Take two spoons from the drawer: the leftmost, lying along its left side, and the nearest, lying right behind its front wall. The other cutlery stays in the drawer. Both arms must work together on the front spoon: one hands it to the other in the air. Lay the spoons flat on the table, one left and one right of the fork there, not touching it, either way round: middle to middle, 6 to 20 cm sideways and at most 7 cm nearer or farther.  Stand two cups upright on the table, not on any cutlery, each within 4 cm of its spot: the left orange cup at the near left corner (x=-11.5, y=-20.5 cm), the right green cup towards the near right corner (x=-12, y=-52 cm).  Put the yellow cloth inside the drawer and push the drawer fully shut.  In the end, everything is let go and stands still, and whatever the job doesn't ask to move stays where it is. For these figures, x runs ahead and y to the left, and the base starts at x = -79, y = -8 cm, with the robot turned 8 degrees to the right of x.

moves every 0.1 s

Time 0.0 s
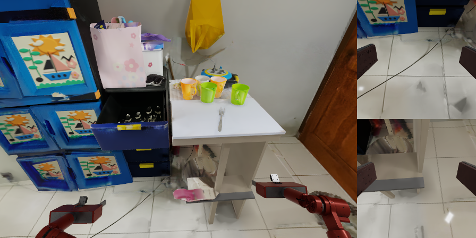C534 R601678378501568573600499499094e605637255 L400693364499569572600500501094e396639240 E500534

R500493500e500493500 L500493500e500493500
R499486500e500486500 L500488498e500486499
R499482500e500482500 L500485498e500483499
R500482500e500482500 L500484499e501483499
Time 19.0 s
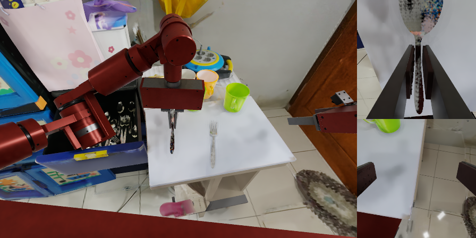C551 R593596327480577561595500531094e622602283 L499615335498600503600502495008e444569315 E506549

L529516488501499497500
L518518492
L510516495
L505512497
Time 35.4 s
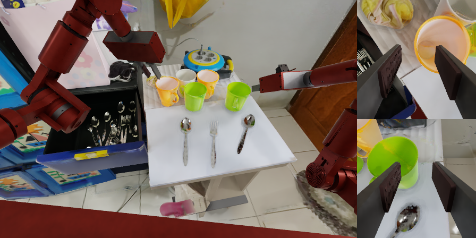C551 R572598362477570567597510522035e591606286 L481594378528591529590486458037e423569323 E506549

R497507507
R499502502
hold
hold
R498504505 L501506502
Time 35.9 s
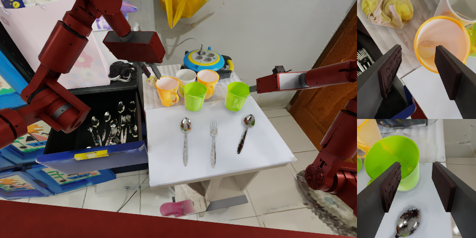C551 R571599364477570567597511522035e591607286 L481595379528591529590486458037e423569323 E506549

R497508511 L502512504499500501500
R495514517 L504519506
R493518522500501499500 L506523507
R493518519 L506522506
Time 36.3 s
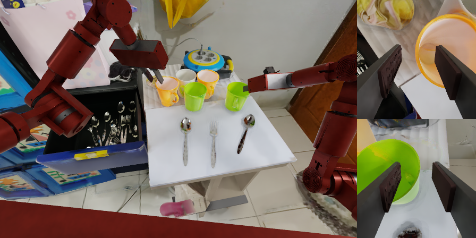C551 R568605371478570567597510521035e590608285 L483603381527592529590486459037e424572322 E506549

R494517516 L506520506
R497511510 L504514504
R498506506 L502509502
R499503503 L501504501
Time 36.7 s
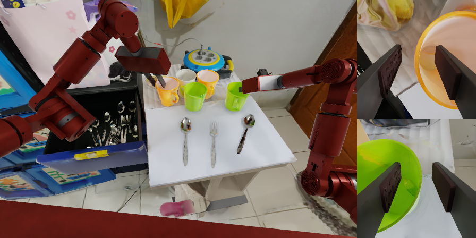C551 R567610375478570567597510521035e589609284 L485608383527592529590486459037e424575321 E506549

hold
hold
hold
R500500500500500500464 L500500500500500500463
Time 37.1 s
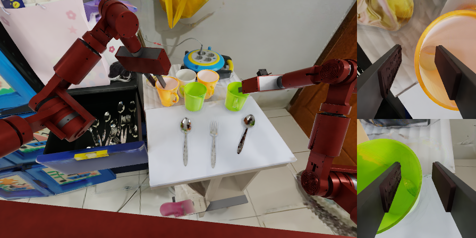C551 R567610376478571567597510521027e589609284 L485608383527592528590486459029e424575321 E506549

R499500500500500500464 L500500500500500500463
R499500500500500500481 L500500500500500500480
R500500500500500500491 L500500500500500500494
R500500500500500500492 L500500500500500500495
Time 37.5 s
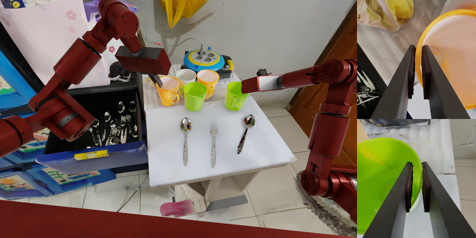C551 R567610376478570568597510521008e589609284 L485608383527592529590486459006e424575321 E506549

R500500500500500500492 L500500500500500500495
R500495500 L495495498
R500490499 L490491495
R502480495 L486484483500504500495
R502472491500499500492 L483478473500509500495
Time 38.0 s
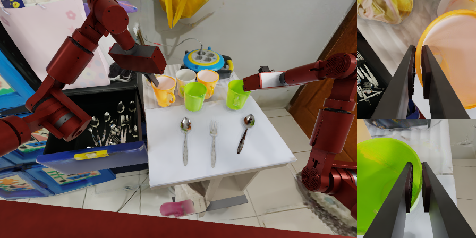C551 R567605374478571567597509522008e589607285 L481603378529592527588486454006e421576322 E506549

R506479477500496501492 L492482461500519500495
R510490464500494501492 L503488452500527500495
R512499459500493500492 L508491449500528500495
R511501459500493500492 L509492450500528499495
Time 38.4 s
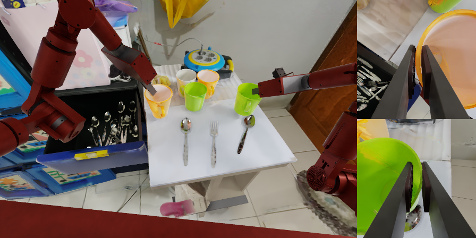C551 R571600359471571565595510531008e593608285 L482597357537592515564486424006e418578322 E506549

R512501458500493500492 L511495450499529500495
R511501458500493500492 L514497452500528500495
R511502458499493500492 L517500452500528500495
R512501458500493500492 L519503451500529500495
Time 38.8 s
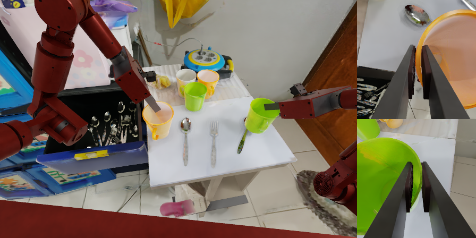C551 R575601340464571561591510541008e598612281 L487597336540592498526487404006e421580321 E506549

R510506466500494500492 L521504452500529500495
R507511474500495500492 L522505453499529500495e512498498
R504513485e516513485 L515512466499520500495e503503499
R502513494e516513485 L509518480500511500495
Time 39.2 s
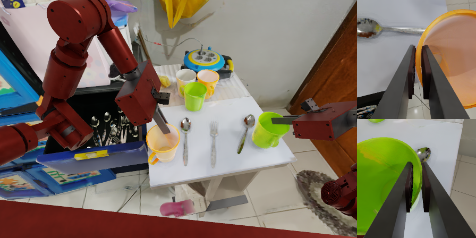C551 R577605331461571559588510546008e603616276 L494601319536592484491486401006e425581320 E506549

R502513498 L504518490500504500495
R501512498 L501516496
R500508499 L500511499e489503501
R500505499 L500507499e488498503
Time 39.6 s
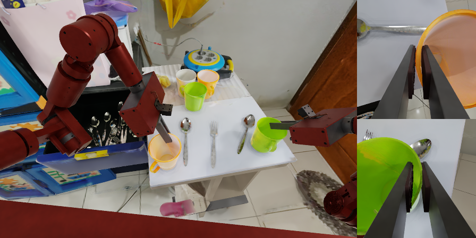C551 R578609330461571559588511546008e604620272 L495607317536592483488486402006e423585319 E506549

R500502500e508502496 L500503500
Re508500499
hold
hold
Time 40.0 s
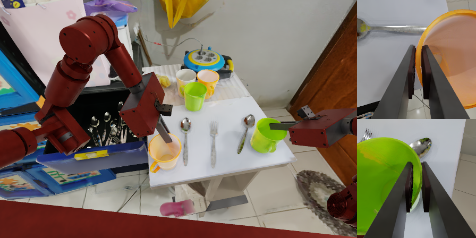C551 R578610330461571559588510546008e606621271 L495607317536592483488486402006e422584319 E506549

hold
R501500500500500500529 L500500500500500500540
R500500500500500500529 L500500500500500500540
R500500500500500500517 L500500500500500500540
L500500500500500500540
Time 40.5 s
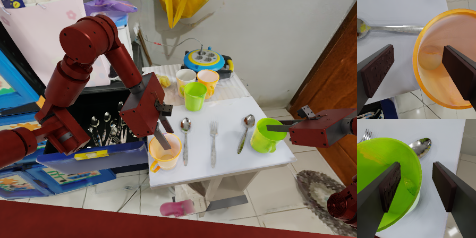C551 R578610330461571559588510546036e607620271 L495607317536592483488486402063e422584320 E506549

R503495496 L497491501500500500540e494489505
R506489491e514492506 L493481503500500500522e493482507
R515478485e523482514 L484465511501496500505
R522470480 L476454516500492500500
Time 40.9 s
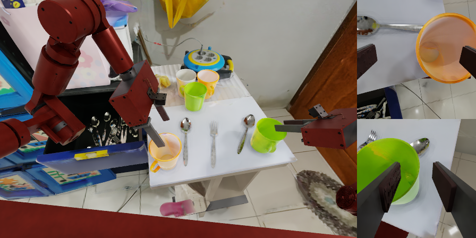C551 R582603325461571558588511546036e613615275 L490597320537592484492486401094e419577322 E506549

R531467490 L475470524501482500500
R537468501e539469512 L477490530501473501500
R528478502e538479502 L478498531501471501500e489507499
R519486502 L478500531501470501500e493510498
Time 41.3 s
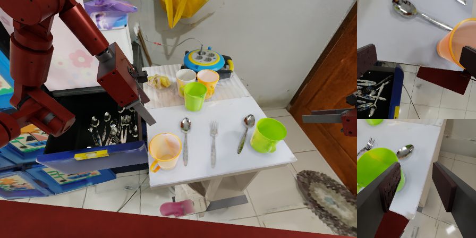C551 R594592324461571559588510546036e625605280 L481591332539592500531487406094e413574323 E506549

R508494501 L478501530501470500500
R502498500 L478500530501470500500
Re518500491 L478500530501471501500
Re522499488 L478500530501471501500e502504499
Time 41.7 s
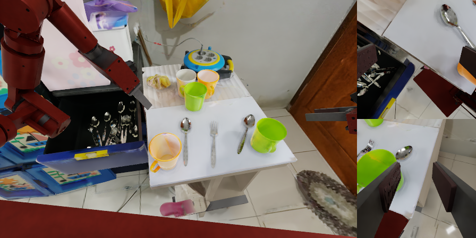C551 R595591324461570559588510546036e629603278 L471592346534592518570488429094e409575323 E506549

L478501530501470501500e506505498
L479501530500470501500
L479501530501471500500
Re519498489 L480502529501470500500
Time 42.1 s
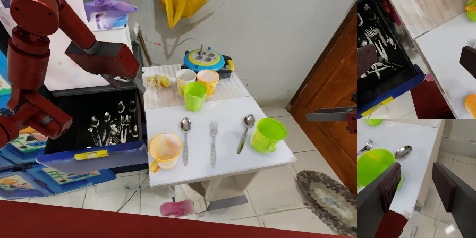C551 R595591324461570559588510546036e631603278 L462592359522592532594489468094e410576323 E506549

Re520498489 L481504529501470501500e511501499
L482505530501471501500e514501499
L484507530501470501500
L485509530500470501500
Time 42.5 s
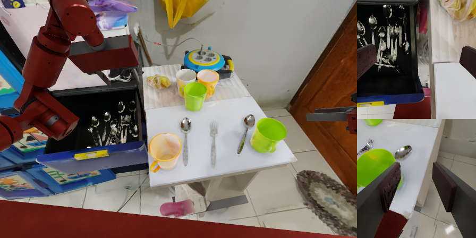C551 R595591324461570559588510546036e635602275 L454595373503592538599491514094e415576323 E506549

L486510531501471501500
Re512498493 L487512531501470501500
Re512498493 L488513530501470500500
L489513530501471501500
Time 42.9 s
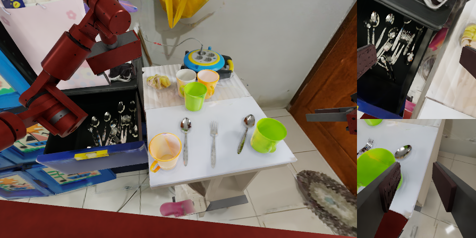C551 R595591324461571559588510546036e637602274 L448601386485592537582491556094e421571323 E506549

L490513529501473501500
L491511527501474500500
L494507518500482500500
L498503511501490500500
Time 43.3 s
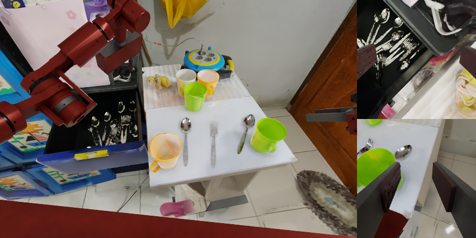C551 R595591324461571559588510546036e638602273 L445606396473591530560491580094e429561322 E506549

L500501505501496500500
Re505499497
Re505499497
hold
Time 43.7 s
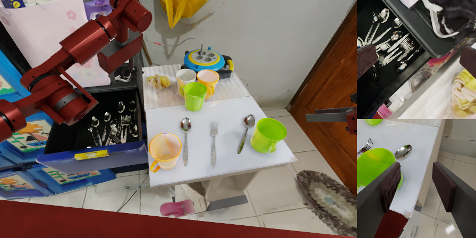C551 R595591324461571559588510546036e639602273 L445605397473591531558490581094e431559322 E506549

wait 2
B501495495
B502490490
B504486486
B504484483
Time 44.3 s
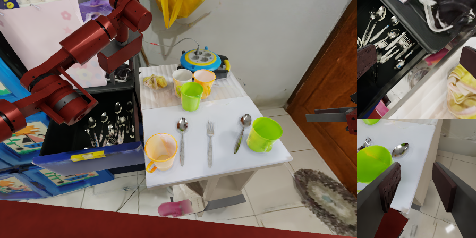C549 R593589331460571558587510548036e638599280 L441603401473591530557490582094e428556325 E506549

B505483482
B505484482
B505484483
B505484483
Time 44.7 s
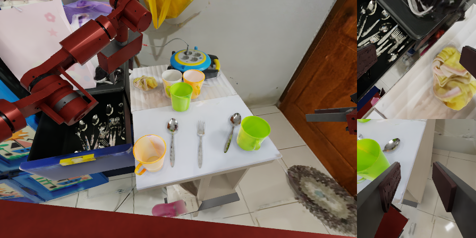C550 R598591326461571559588510547036e642601275 L447605397473591531557490581094e433559322 E506549

B505484483
B505484483
B505483483
B505483483
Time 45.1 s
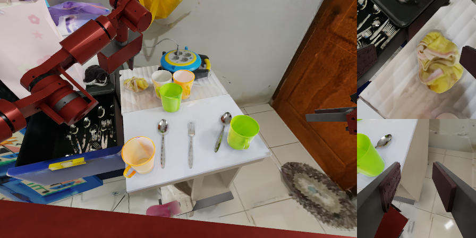C549 R592591327460571558587510548036e637602276 L441606397473591530557490582094e427559322 E506549

B505483483
B504488487
B503493492
hold
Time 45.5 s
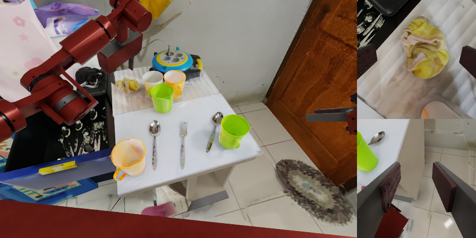C549 R594589329460571558587510548036e639599279 L442603398472591530556490582094e429557323 E506549

hold
hold
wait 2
L499506505499499501500
L499513509
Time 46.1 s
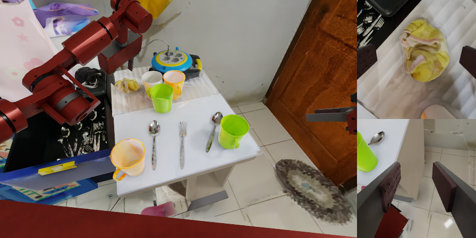C549 R594589329459571558587510549036e639599279 L441605400471591529555491583094e431556322 E506549

L500522511
L500530513
L499528509
L500523505
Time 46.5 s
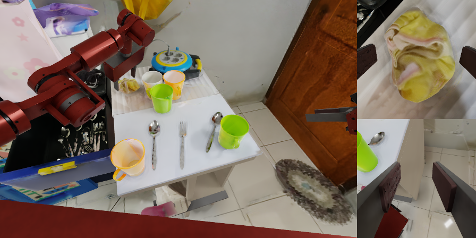C549 R594589329459571558587510549036e639599279 L440617404471591529555491583094e434556321 E506549

L501516503
L501509501
L500504501
hold
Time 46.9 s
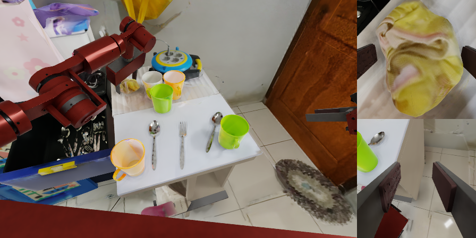C549 R594589329459571558587510549036e639599279 L441621404471591529556491583094e435556321 E506549

hold
hold
hold
L500500500500500500460
L500500500500500500460
